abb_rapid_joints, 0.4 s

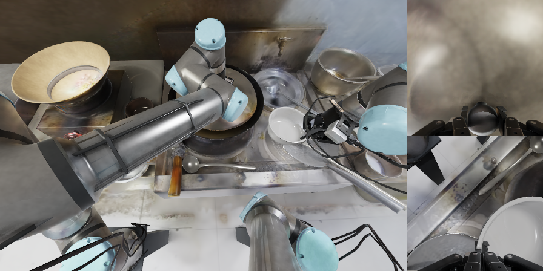R joints 48 -119 122 -93 -80 3, 333 -363 263, 12 12 -99, 70 70 17, 3. L joints 44 -72 91 -130 -82 -20, 599 -78 240, 36 -16 -92, 42 91 1, 41. Camera 80 4 753, 48 -3 -88, -4 -100 1
T_ROB_R: MoveAbsJ [48.2,-118.9,121.6,-93.1,-80.1,3.2], vmax, fine, tool0;
T_ROB_R: g_MoveTo 3.2;
T_ROB_L: MoveAbsJ [43.7,-72.2,91.0,-130.2,-81.7,-19.9], vmax, fine, tool0;
T_ROB_L: g_MoveTo 40.6;

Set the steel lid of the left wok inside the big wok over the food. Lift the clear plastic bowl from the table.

T_ROB_R: g_MoveTo 0.0;
T_ROB_L: MoveAbsJ [43.6,-70.9,93.6,-134.1,-81.6,-19.9], vmax, fine, tool0;
T_ROB_L: g_MoveTo 0.5;
